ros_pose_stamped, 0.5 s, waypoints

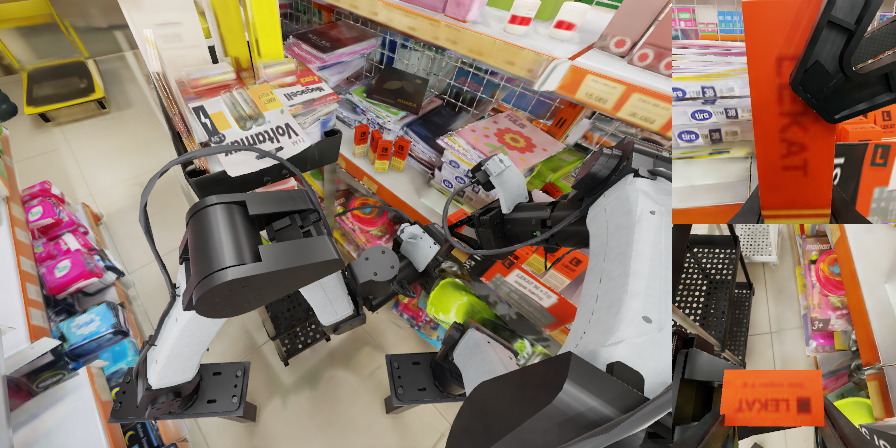R 189 -245 195, 57 38 -73, 51 -86 -4, 39. L 199 -243 131, 50 -86 10, -87 -50 4, 21. Camera -83 -7 546, 62 -6 -78, -5 -100 3
right_pose: {position: {x: 0.1886, y: -0.2452, z: 0.1949}, orientation: {x: -0.897, y: -0.241, z: -0.352, w: 0.117}}
right_gripper: {position: 0.0386}
left_pose: {position: {x: 0.1993, y: -0.2435, z: 0.1310}, orientation: {x: 0.589, y: -0.325, z: 0.634, w: 0.382}}
left_gripper: {position: 0.0206}

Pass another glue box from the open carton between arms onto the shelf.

right_pose: {position: {x: 0.1895, y: -0.2448, z: 0.1959}, orientation: {x: -0.898, y: -0.236, z: -0.352, w: 0.119}}
right_gripper: {position: 0.0333}
left_pose: {position: {x: 0.1987, y: -0.2433, z: 0.1309}, orientation: {x: 0.585, y: -0.332, z: 0.635, w: 0.379}}
left_gripper: {position: 0.0607}
